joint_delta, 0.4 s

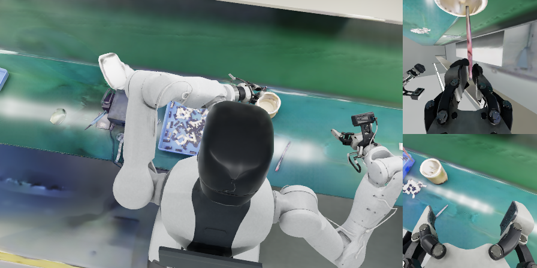R joints -111 -45 149 -120 -10 -27 73, 355 -451 280, 76 30 -58, 36 -93 -1, 120. L joints 145 87 -127 -96 144 -3 -21, 476 -124 224, 43 -75 -49, 87 50 0, 6. Camera -98 33 1428, 28 4 -96, 15 -99 0

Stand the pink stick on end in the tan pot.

L530546481580483513534494
